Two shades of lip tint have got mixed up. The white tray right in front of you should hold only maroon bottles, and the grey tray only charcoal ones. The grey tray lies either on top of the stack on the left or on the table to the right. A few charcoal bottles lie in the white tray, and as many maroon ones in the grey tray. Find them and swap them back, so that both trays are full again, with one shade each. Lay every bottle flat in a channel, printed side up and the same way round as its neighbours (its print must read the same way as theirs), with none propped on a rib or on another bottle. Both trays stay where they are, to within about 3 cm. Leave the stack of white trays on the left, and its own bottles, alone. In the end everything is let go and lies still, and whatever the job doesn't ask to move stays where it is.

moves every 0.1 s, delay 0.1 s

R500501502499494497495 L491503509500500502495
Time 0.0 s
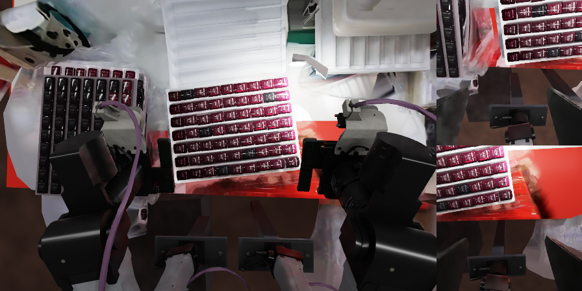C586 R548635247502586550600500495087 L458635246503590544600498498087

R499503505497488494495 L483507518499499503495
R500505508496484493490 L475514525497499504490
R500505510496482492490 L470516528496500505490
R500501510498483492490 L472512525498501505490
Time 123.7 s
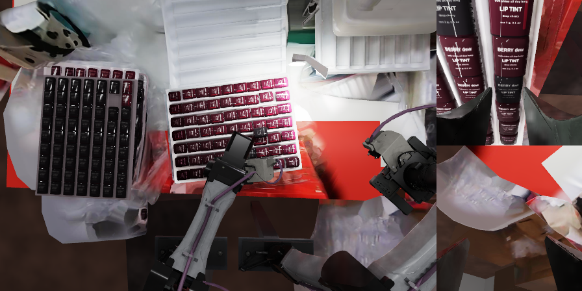C586 R601666232496600501571502571087 L497705241512599501509499400034

L500505498497500500494
L500505497497500499494
L500505497497500499495
L500505496496500499495
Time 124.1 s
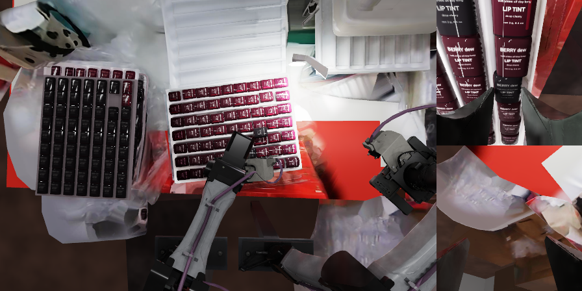C586 R601666232496600501571502571087 L497705241512599501509500400030

L500505496497500499507
L500505497497500499500
L500505496497500499500
L500505496497500499500
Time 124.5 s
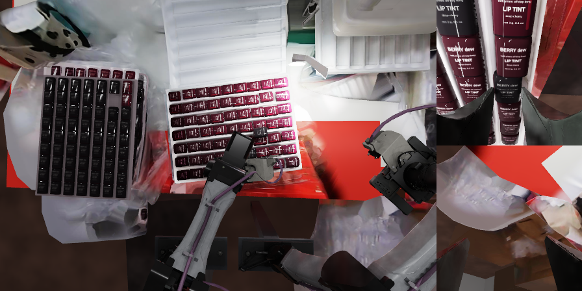C586 R601666232496600501571502571087 L497705241512599501509500400030

L500505496497500499500
L500505496496500499500
L500505496496500499500
L500505497497500499500
L500505496497500499500
L500505496497500499500
L500505496496500499500
L500505496496500499500
L500505496497500499500
L502499499499500498500
L502494500501500497500
L502490500502500497500
L501486499503500496500
L502481500504500495500
L503475501507500494500
L505470506509500494500
L506467509510500493500
L502467519508496494500
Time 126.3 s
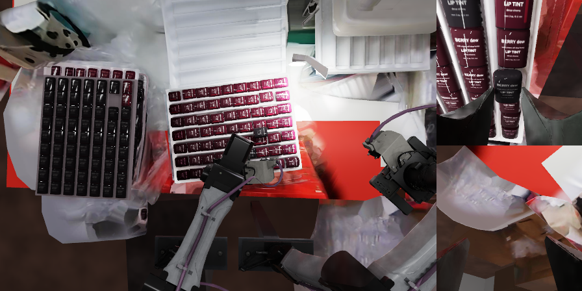C586 R601666232496600501571502571087 L497701241514599505509504401030

L499466529507491493500
L496466542507486493500
L492470548505483493500
L492478541503484495500
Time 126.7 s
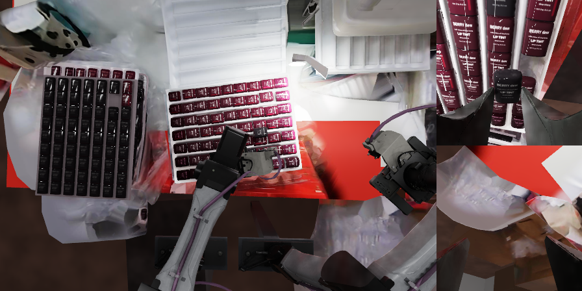C586 R601666232496600501571502571087 L496694249517598511518508402030

L489479539503484495500
L486477540504483495500
L484476542504483494500
L481477541504483494500
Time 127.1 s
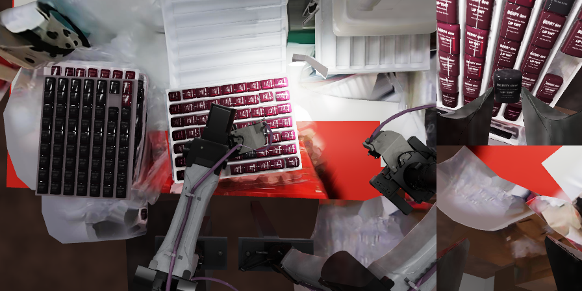C586 R601666232496600501571502571087 L491690260516598514534508406030

L480478540504483495500
L479479539505483495500
L476479539505483495500
L473480537504482495500
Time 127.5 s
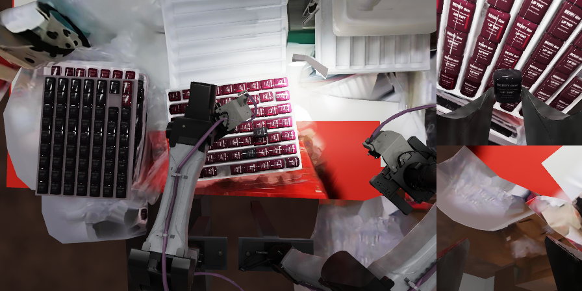C586 R601666232496600501571502571087 L483687271516597518550508414030

L472481536504483495500
L470483535505483495500
L468483534505483495500
L467483532505483495500
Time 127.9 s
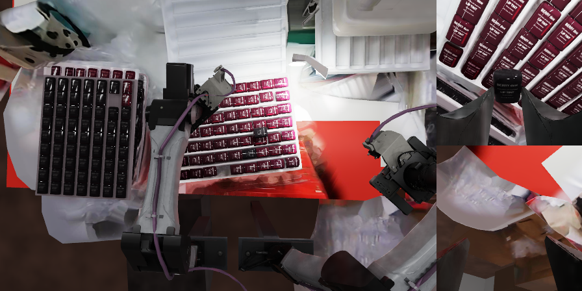C586 R601666232496600501571502571087 L473686281515596522565508424030

L464484530505483496500
L463485528505483496500
L462486528504483496500
L460488526504483496500
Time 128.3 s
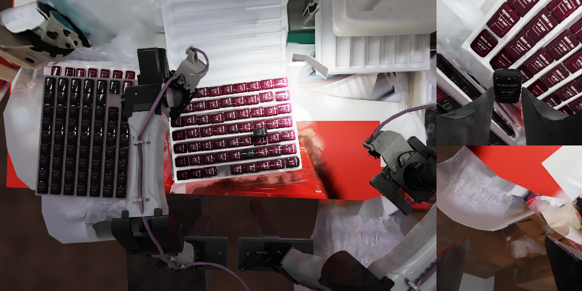C586 R601666232496600501571502571087 L462685289512596526577507437030

L458489524505483496500
L457489521505483496500
L456489519505483496500
L456490518506483496500
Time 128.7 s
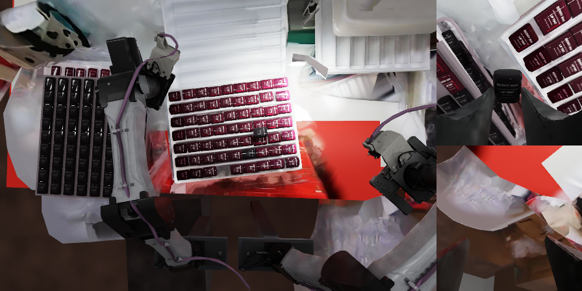C586 R601666232496600501571502571087 L448685295510595529587506451030

L456491516505483496500
L455492513505484497500
L454493511505484497500
L454493509505484497500
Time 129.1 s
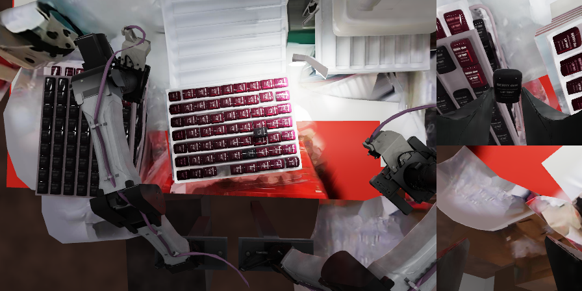C586 R601666232496600501571502571087 L434686299507595532594505467030

L453494507505484497500
L454496505506484497500
L458496503505486497500
L469493503505489498500
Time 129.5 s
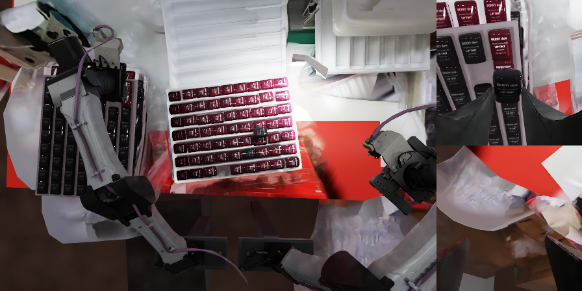C586 R601666232496600501571502571087 L419689299503594534599503483030

L477497504504493499500
L484500503503496499500
L485503503503497499500
L484503502503498499500
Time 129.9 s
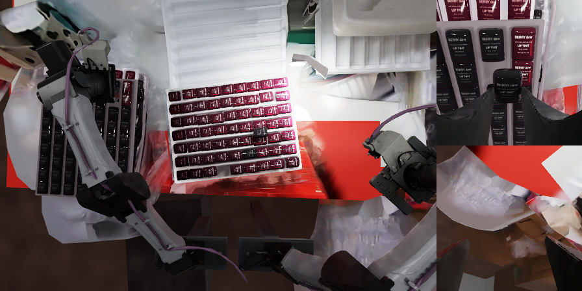C586 R601666232496600501571502571087 L413692298502594534599501490030

L484500502503498500500
L488497502503498500500
L490496504504499500500
L490496504504499501500
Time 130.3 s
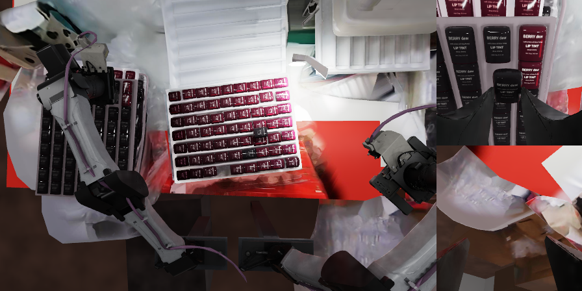C586 R601666232496600501571502571087 L411695298502594533600500492030

L490498502
L490502499501499499500
L491502496
L491499497
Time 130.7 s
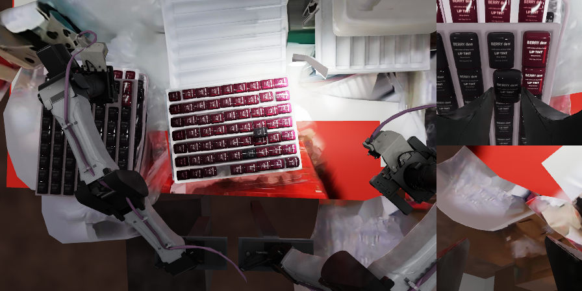C586 R601666232496600501571502571087 L410697299502594534600501492030

L492495500
L493492501
L493492501
L493492501
L493492501
L494492501
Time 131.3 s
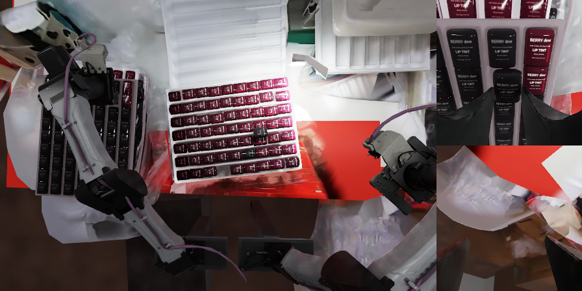C586 R601666232496600501571502571087 L410698298503594533600500493030

L495492502
L498493503
L499495502
L500498500
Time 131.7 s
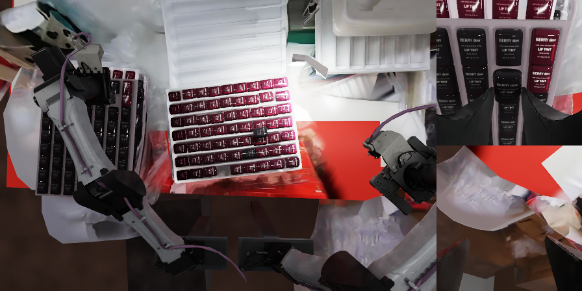C586 R601666232496600501571502571087 L408696298502594535600500493030

hold
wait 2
L502502500
L503505501499500500500
L503506500
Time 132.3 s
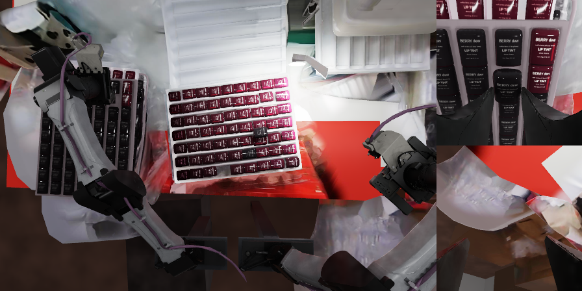C586 R601666232496600501571502571087 L408696298502594535600500493030

L503509499
L504512499497500499500
L504514498497500499500
L504511498497500499500
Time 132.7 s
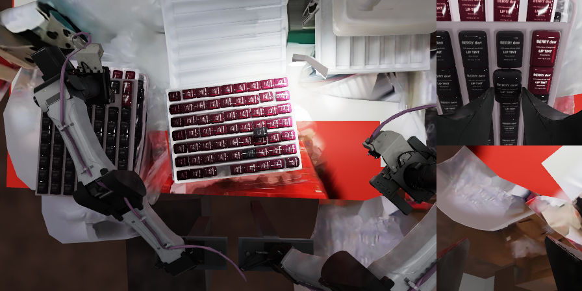C586 R601666232496600501571502571087 L408696299502594535600500493030

L504509499
L503509499
L503508500
L503507501
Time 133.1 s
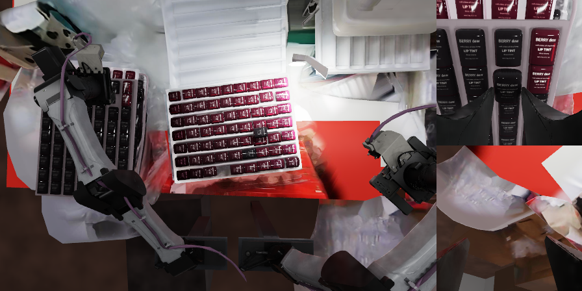C586 R601666232496600501571502571087 L408697298503594534600500493030

L502507501
L502507501
L503508501
L502507500
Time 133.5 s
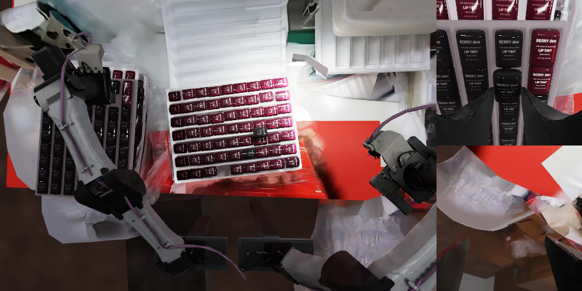C586 R601666232496600501571502571087 L408697298503594534600500493030

L501504500
hold
hold
hold
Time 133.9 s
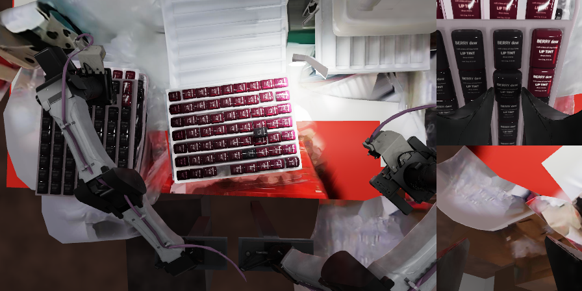C586 R601666232496600501571502571087 L408699298503594533600499493030

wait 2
L500499496
L499497492498500500500
L499498490
L499497489497500499500
L498501492
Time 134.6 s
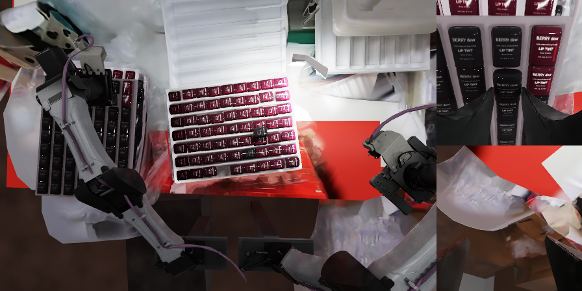C586 R601666232496600501571502571087 L408699297504595531600498493030

L498503494
L498506497499500500500
L498508495
L498509495498500499500
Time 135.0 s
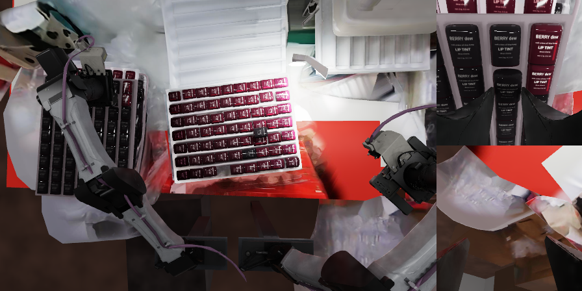C586 R601666232496600501571502571087 L409700297504595531600498493030

L500508497
L501506499499501499500
L500506499
L499502499
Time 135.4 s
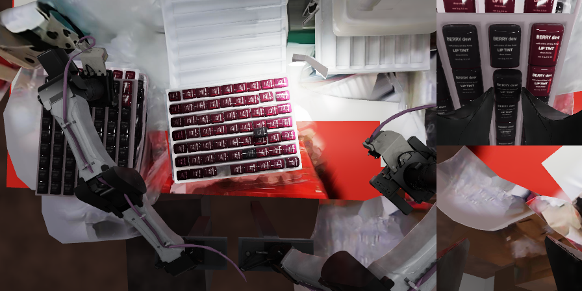C586 R601666232496600501571502571087 L409701297505595530600497493030

L498501499
L498501499
L498501499
L498501499
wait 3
L501501500500500500514
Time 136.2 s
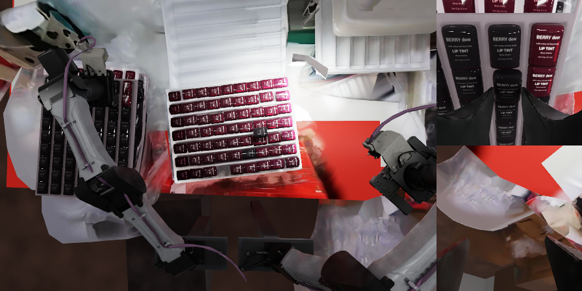C586 R601666232496600501571502571087 L409701297505595530600498492030

L501502499500500500507
L501502498
L502500497
L501496500
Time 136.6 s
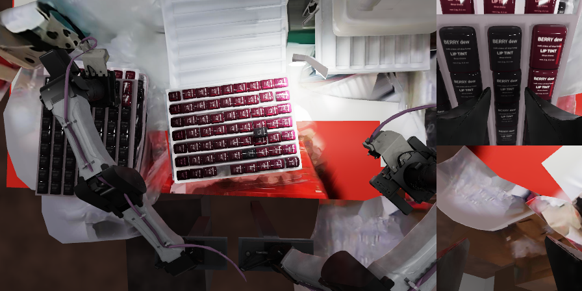C586 R601666232496600501571502571087 L409703297505595530600498492037

L501496500
L500496500
L500484501503500501500
L499471503505500502500
L500467501505500502500
L500463501506500503500
L498458504508500504500
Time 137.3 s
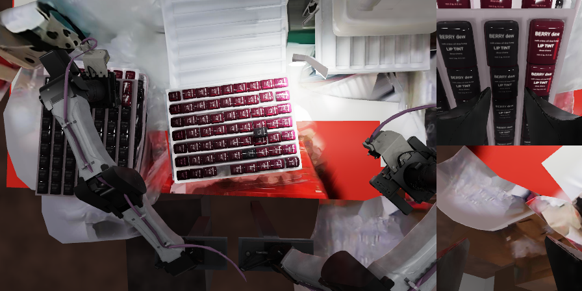C586 R601666232496600501571502571087 L409701296505596529600497492037

L499457503508500504500
L498457504508500504500
L497457505509500504500
L509470504507500504500
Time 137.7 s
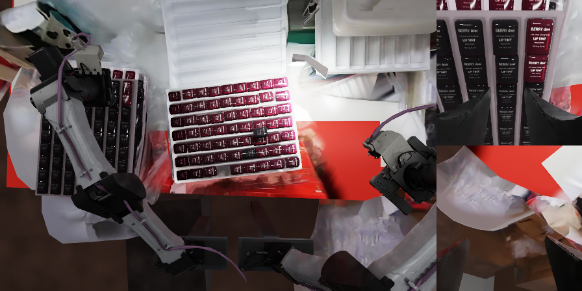C586 R601666232496600501571502571087 L409693296503594533600500492037

L520479504505499504500
L523493500501499502500
L522506502
L514513502498498500500
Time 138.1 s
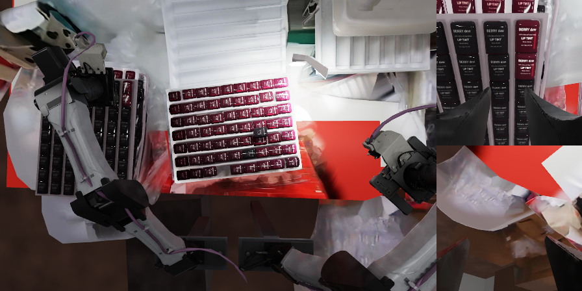C586 R601666232496600501571502571087 L413691297501593536600502491037

L508511499497497500500
L504506501499497501500
L505508501498497501500
L506509501498498501500
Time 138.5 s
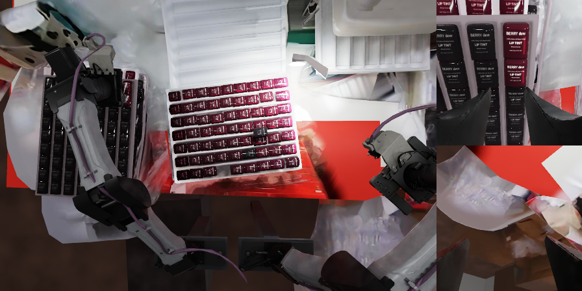C586 R601666232496600501571502571087 L416695296502594534600501491037

L505508502
L505510502498498500500
L505510502498498500500
L504510503
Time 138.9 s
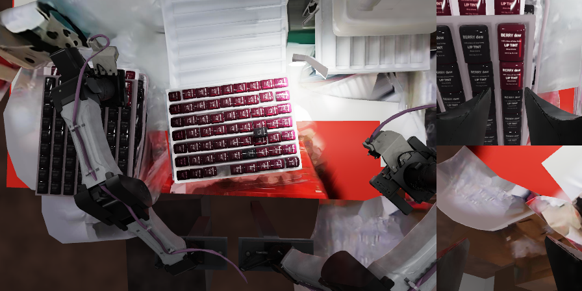C586 R601666232496600501571502571087 L417697297502594533600501491037

L504510502
L503510501
L503510500498498500500
L502508501
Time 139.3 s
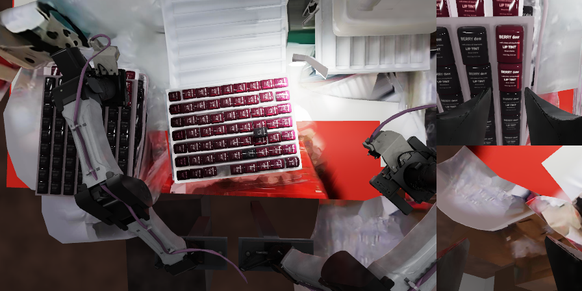C586 R601666232496600501571502571087 L418697297503594534600501491037

L502508501
L502507501
L501507500
L501507500
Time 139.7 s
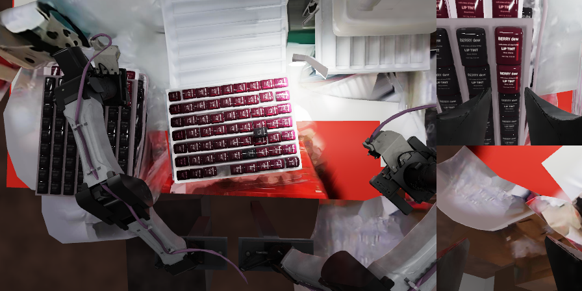C586 R601666232496600501571502571087 L418698297502594534600501492037

L500506499
L500504499
hold
hold
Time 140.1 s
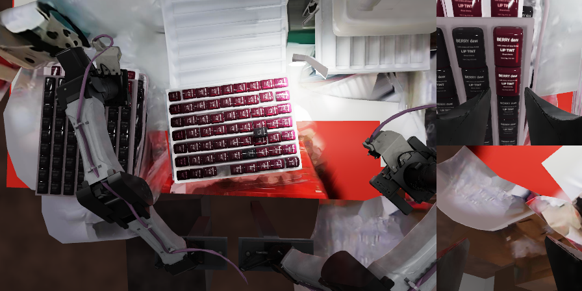C586 R601666232496600501571502571087 L418699297502595532600501493037

hold
L500503500499500500500
L500507500
L500511500498500499500
L501513499
L501512499498500499500
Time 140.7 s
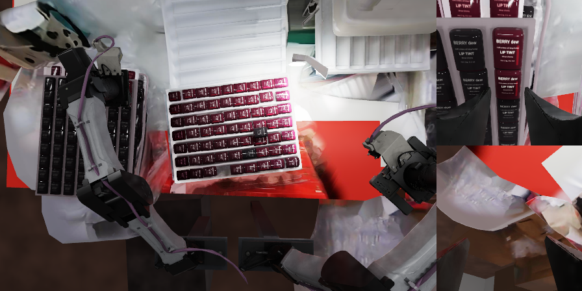C586 R601666232496600501571502571087 L418702297502595531600500493037

L501509499
L500506500498500499500
L500505500
L500504502
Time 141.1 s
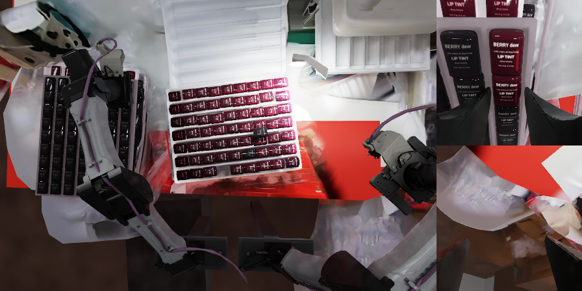C586 R601666232496600501571502571087 L418705297503596529600499493037

L499501502500500500500
L499498503
L499499503
L499499503
L499499503
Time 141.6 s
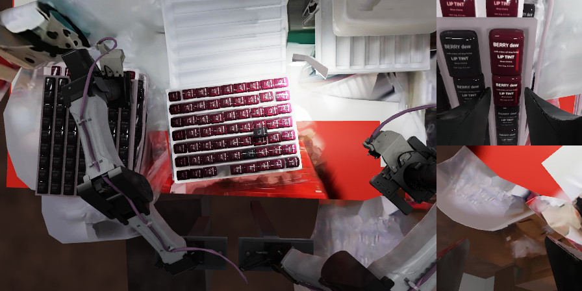C586 R601666232496600501571502571087 L418705297503596529600499493037

L499499503
L499499503
L499499503
L499499503
L500499502
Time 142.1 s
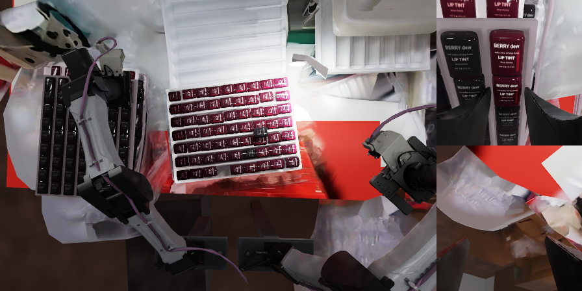C586 R601666232496600501571502571087 L418705297503596529600499493037

hold
hold
L500499501501500500495
L500499501501500500495
L500499500501500500490
